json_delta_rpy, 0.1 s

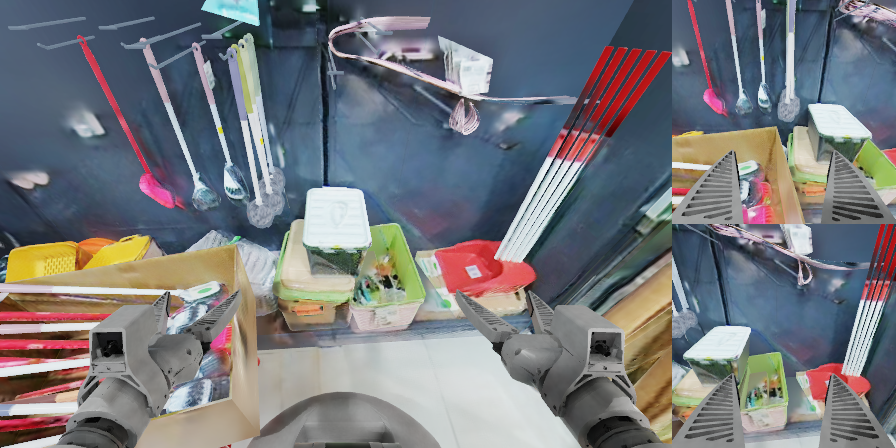R 341 -270 390, 93 -3 -37, -3 -100 1, 119. L 339 270 392, 93 3 -37, 3 -100 1, 119. Base. Camera 54 26 825, 75 0 -66, 0 -100 0

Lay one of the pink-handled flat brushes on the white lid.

{"left": {"grip": 0.97}}
